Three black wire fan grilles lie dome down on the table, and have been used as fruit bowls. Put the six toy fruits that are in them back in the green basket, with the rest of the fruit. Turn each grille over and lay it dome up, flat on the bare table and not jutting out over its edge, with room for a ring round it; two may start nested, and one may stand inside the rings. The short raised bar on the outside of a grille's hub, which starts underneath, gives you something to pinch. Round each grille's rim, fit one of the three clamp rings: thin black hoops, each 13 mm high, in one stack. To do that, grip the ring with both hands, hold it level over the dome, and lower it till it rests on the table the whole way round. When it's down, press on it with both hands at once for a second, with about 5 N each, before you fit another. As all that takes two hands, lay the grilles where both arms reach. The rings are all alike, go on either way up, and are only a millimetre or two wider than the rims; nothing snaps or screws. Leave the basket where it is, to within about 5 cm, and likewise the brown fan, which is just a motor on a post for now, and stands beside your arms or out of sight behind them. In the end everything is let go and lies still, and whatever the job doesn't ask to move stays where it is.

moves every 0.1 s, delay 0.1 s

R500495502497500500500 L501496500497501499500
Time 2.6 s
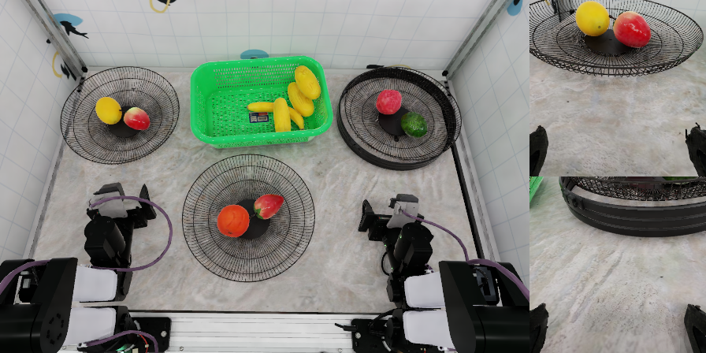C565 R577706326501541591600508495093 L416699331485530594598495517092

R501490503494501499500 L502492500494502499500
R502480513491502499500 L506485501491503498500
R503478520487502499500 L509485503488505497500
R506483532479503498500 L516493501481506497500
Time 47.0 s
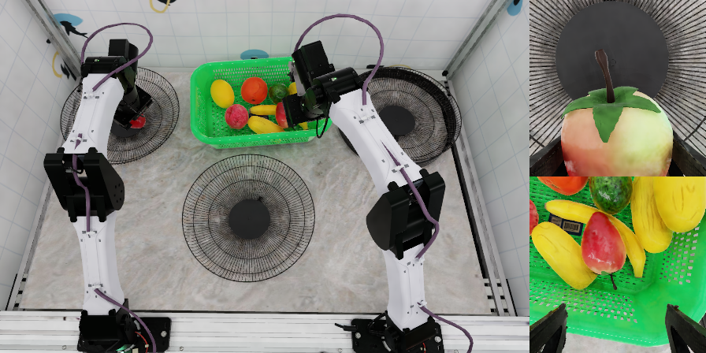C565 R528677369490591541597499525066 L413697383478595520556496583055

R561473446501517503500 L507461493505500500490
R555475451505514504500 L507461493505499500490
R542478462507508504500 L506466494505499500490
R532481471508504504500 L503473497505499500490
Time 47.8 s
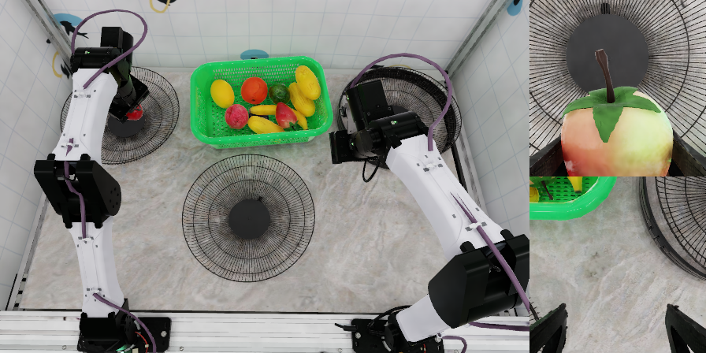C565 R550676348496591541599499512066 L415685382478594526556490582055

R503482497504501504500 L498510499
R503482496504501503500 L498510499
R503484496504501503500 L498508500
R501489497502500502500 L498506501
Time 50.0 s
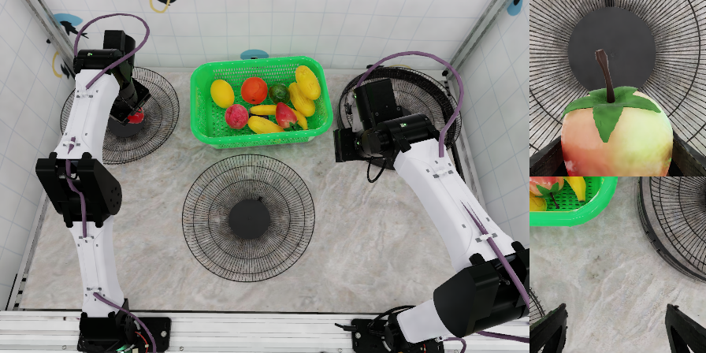C565 R551671347494590544599501511066 L415688381478595524556492583055

R500498501
R500498501
R500498501 L502489500504505501490
R500498501 L504479501507510502490
L517463499514520504490
L529438502523528505490
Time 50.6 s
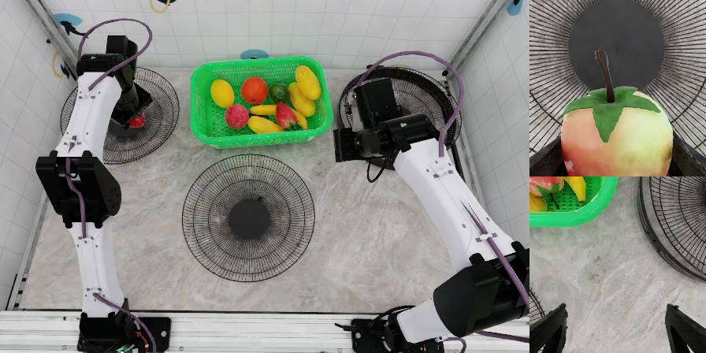C565 R551671347494590544599501511066 L415693379478595521560496580055

L552421506530534506490
L571417513534538506490
L583433514531539506490
L585451511526538506490
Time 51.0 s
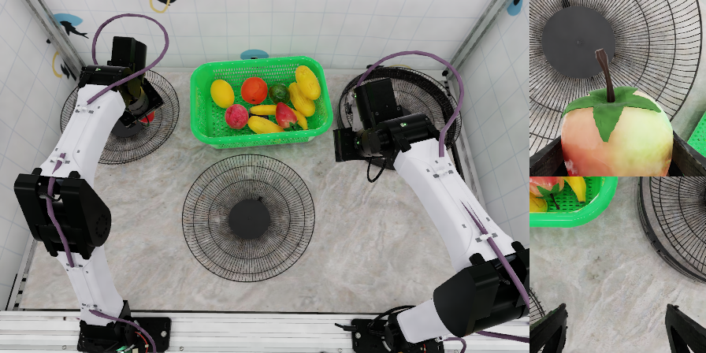C565 R551671347494590544599501511066 L433675377485586548583485553055

L583464511522536506490
L583467511521536506490
L584468512520536505490
L586470512519537505490
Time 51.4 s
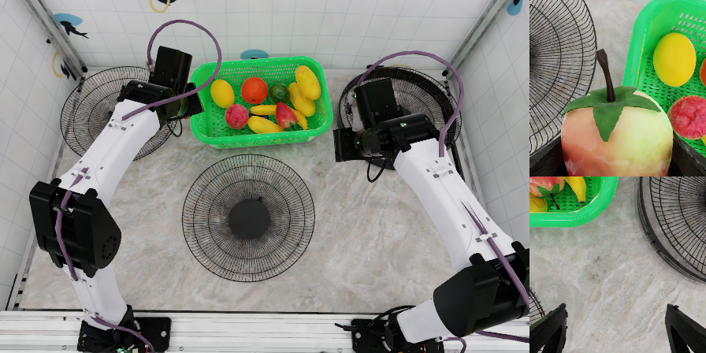C565 R551671347494590544599501511066 L459673378498579561597488519055

L586479514517538505490
L587489518515539506490
L584502524512541506490
L581508525511544506490
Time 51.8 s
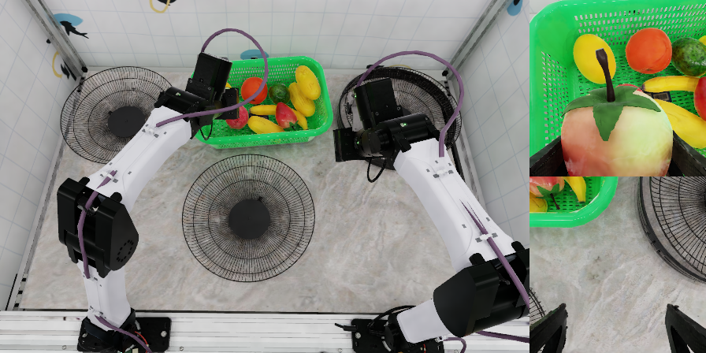C565 R551671347494590544599501511066 L483675381514575565599496483055

L561513525509535503490
L544515524509525500490
L532517523508516498490
L528517525508511496490
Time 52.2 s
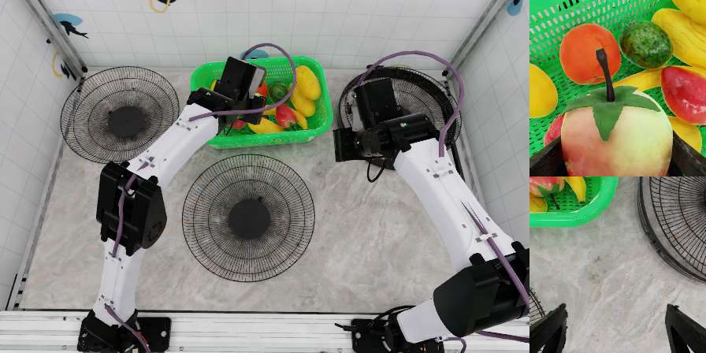C565 R551671347494590544599501511066 L495689387525576560591502460055

L527513525509508494490
L525509524509507494490
L521496519509506494490
L519485515509506493490
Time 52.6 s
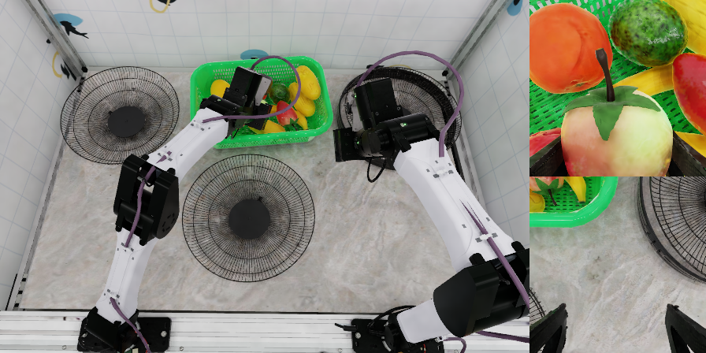C565 R551671347494590544599501511066 L498699392526575560590503457055

L516484508507506494490
L515484506506506495490
L514485506506506495516
L514485506506505495516
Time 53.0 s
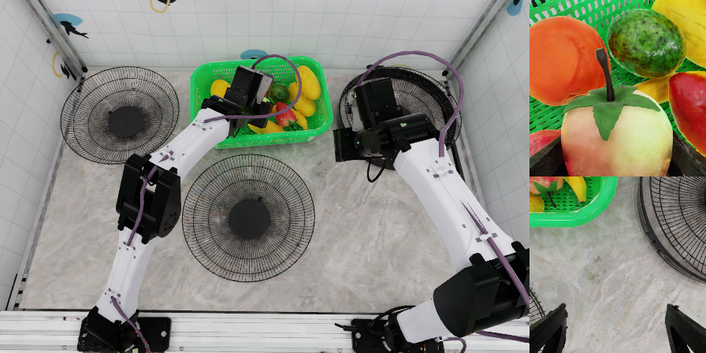C565 R551671347494590544599501511066 L499698393528574561590502456055

L512486506505504496514
L509489504504503497500
L507492502503502498500
L504497500
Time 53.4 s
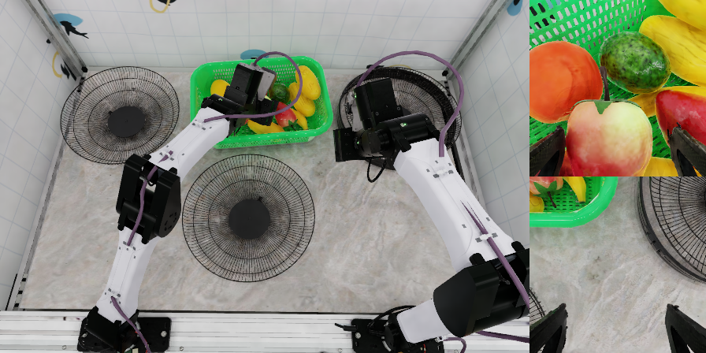C565 R551671347494590544599501511066 L501695395533570563589501454069

L499488493
L495478488
L491466482
L487454476
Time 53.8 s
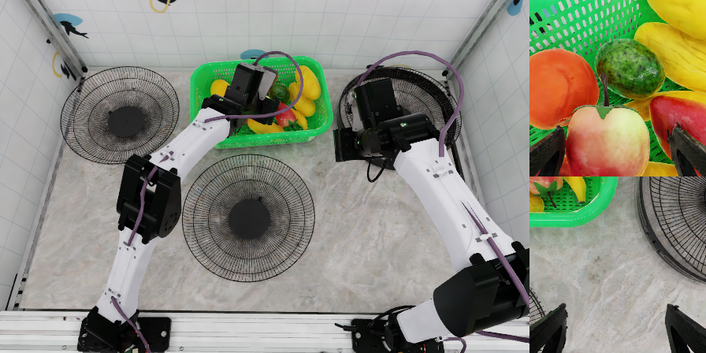C565 R551671347494590544599501511066 L502694394533570563588501453069

L484442471499500501500
L483436470499500502500
L466448461495503513496
L449464453491505523500
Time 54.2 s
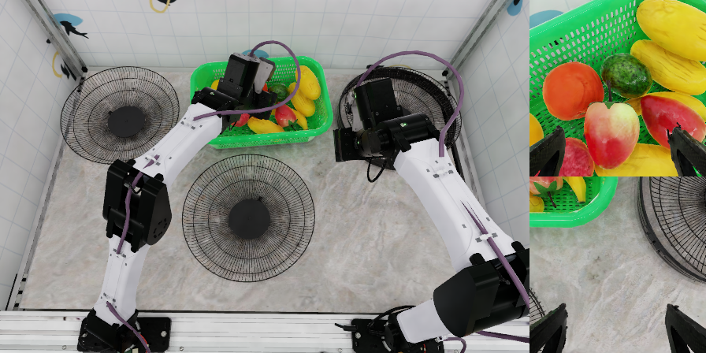C565 R551671347494590544599501511066 L499679389534569564587502451068

L431478448488507531487
L419484445487508534489
L406494446486508535485
L400504445484508536490
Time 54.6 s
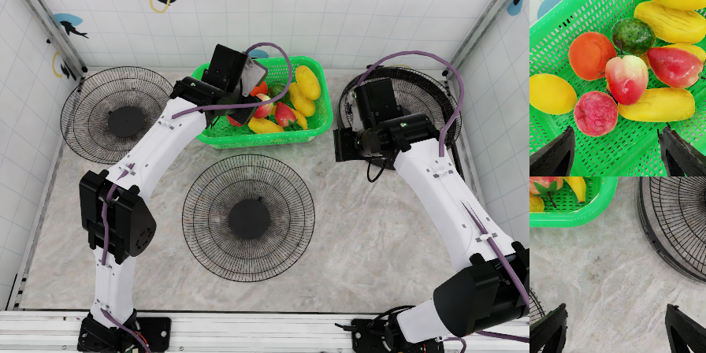C565 R551671347494590544599501511066 L484673377522581555579519441052

L402513445484509535486
L405517445484509533490
L408520447485509531493
L410519451487508529500
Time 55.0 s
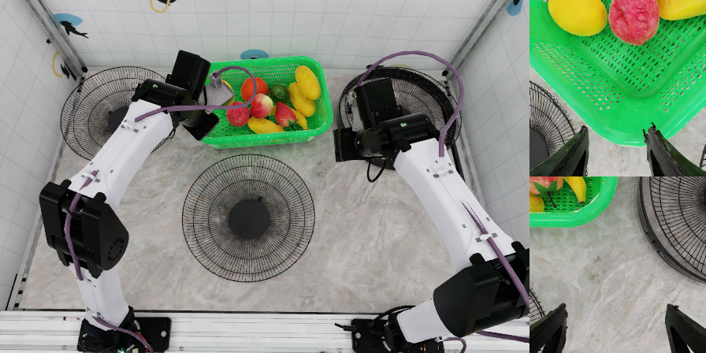C565 R551671347494590544599501511066 L458679365502590543565531431037

L415521457490507527500
L420522461493505525500
L434517471497504520500
L447510480500503517500
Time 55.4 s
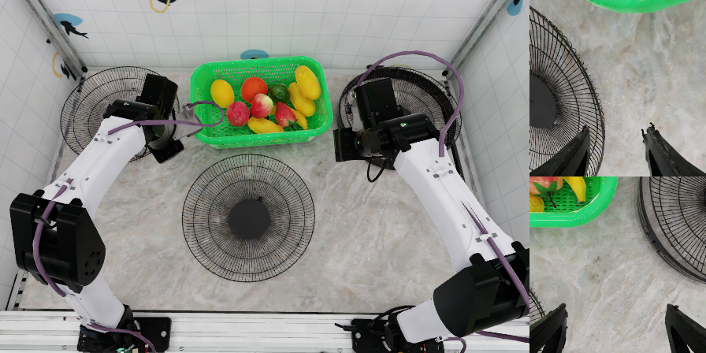C565 R551671347494590544599501511066 L436690354485593533553536423037

L465499489502501512500
L477492492503500509500
L484489491502499506500
L485490488501498505500
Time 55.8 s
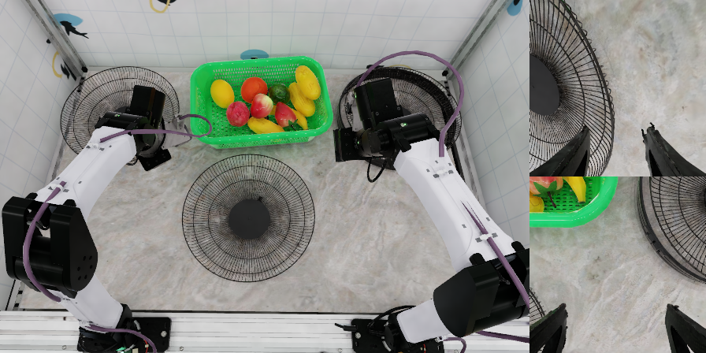C565 R551671347494590544599501511066 L431692355480591536548541422037

L485492485499497505500
L485493484499497505500
L487493487499497504500
L490497489498498503500
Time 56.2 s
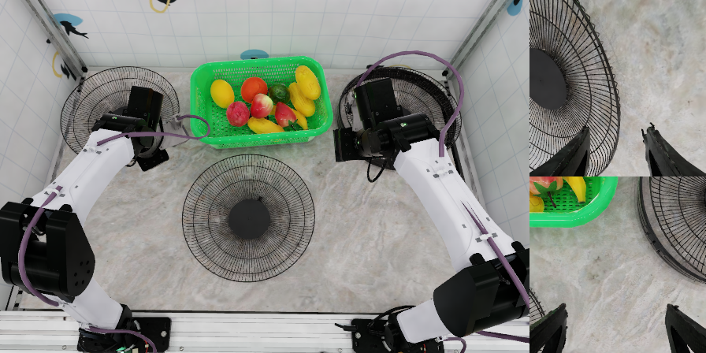C565 R551671347494590544599501511066 L429689354477590538547544424037

L494501492497499502500
L498505492496499501500
L500504494497500500500
L500503497
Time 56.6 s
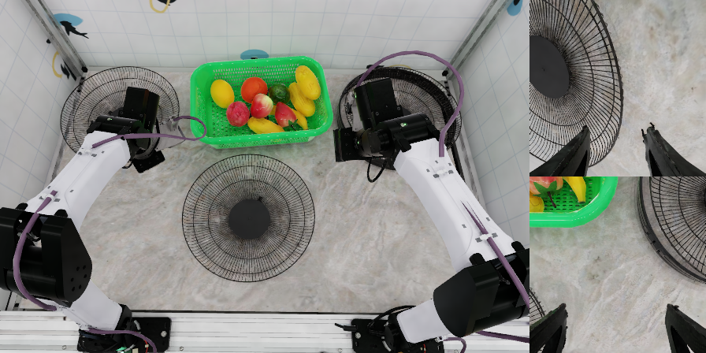C565 R551671347494590544599501511066 L427689352475590536547544424037

L501502499
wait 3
L496512506500499500500
L491523510
L488532514
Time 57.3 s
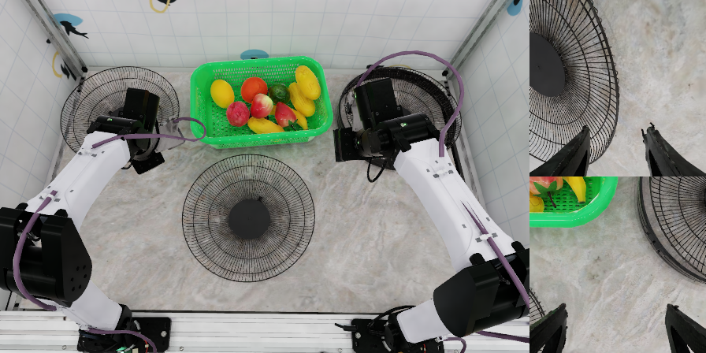C565 R551671347494590544599501511066 L426690351475590535548543424037

L490537519500500501500
L494536521
L497532521
L498522517503501500500
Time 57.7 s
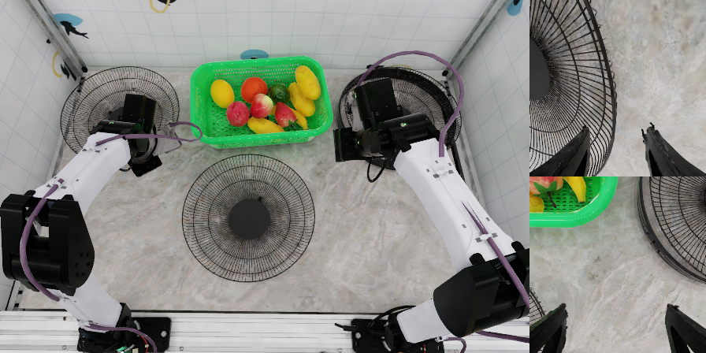C565 R551671347494590544599501511066 L422700354473591532548542423037

L500514514503501499500
L501510512
L502510510
L502510509501501499487
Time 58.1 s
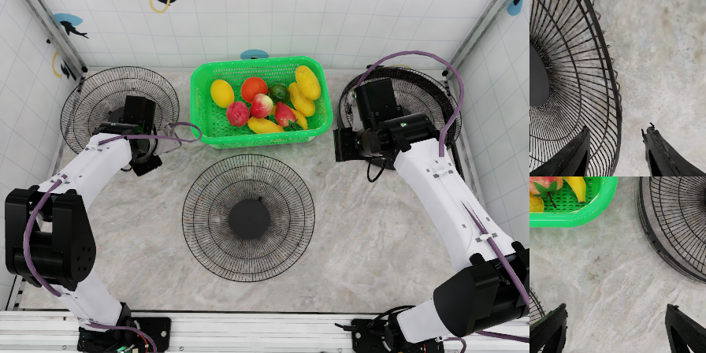C565 R551671347494590544599501511066 L421701355473590534548543424037

L502510508501501499487
L502509506501501499493
L502505505
L501502502
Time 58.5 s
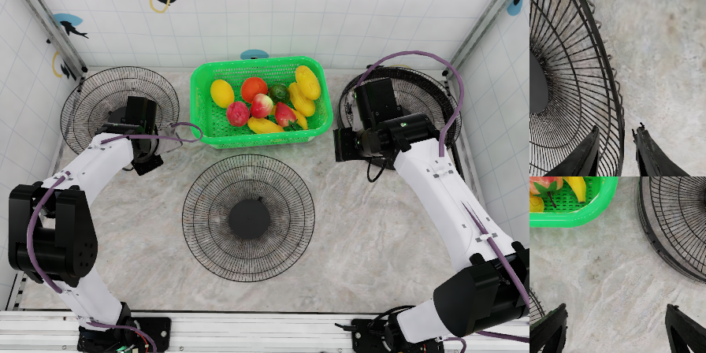C565 R551671347494590544599501511066 L422703357473590535548544424025

hold
hold
L501502499
L501501499499500500475
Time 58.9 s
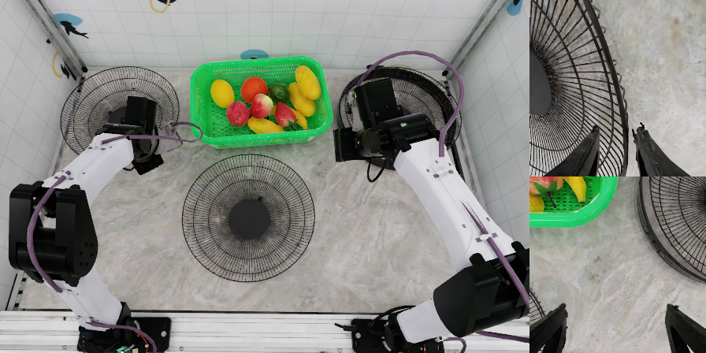C565 R551671347494590544599501511066 L422703357474590536548544424025

L501501499499500500475
L500500499499500500492
L499497500
L499495501
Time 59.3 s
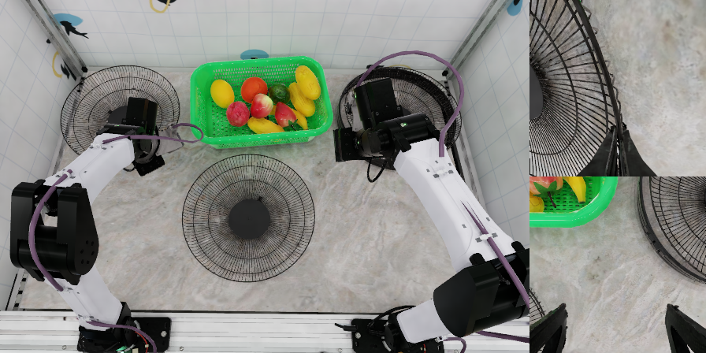C565 R551671347494590544599501511066 L422704357475591534548542423003

L499496501
L499496501
L499496501
L499496501
L499496501
L499496501
L499496501
L499496501
L499496501
L499496501
L499496501
L499496501
L499497502
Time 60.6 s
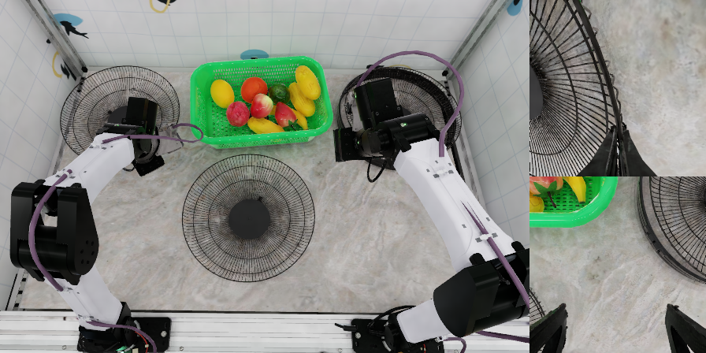C565 R551671347494590544599501511066 L422704357475591534548542423003

L500497502
R499499500503500504500 L500484502
R499499500506500507500 L500471502
R497498497510499512500 L502453499507496494498
R495496494513498516500 L506436499515493487498
